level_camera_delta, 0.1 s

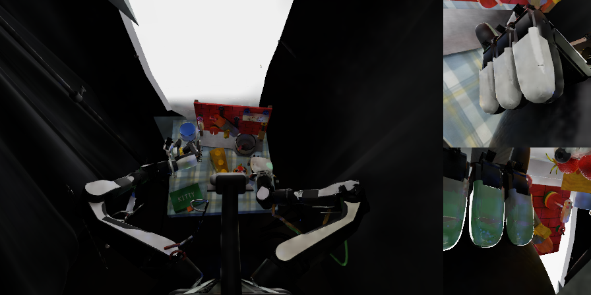R 105 1022 402, -73 64 23, -30 0 -95, 89, tips 44 137 70, 56 23 87, 27 85 -5, 45 78 -12, 57 81 -32. L -161 939 530, 6 57 82, 100 1 -8, 69, tips 34 -121 75, 39 -28 84, 18 -76 6, 34 -76 -8, 48 -75 -21. Camera 1076, -1 88 47, 100 1 0

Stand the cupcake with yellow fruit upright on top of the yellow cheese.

R500500500500500500505t500499500 L484518487497498499525t499494500i499507501m500500500l500500500
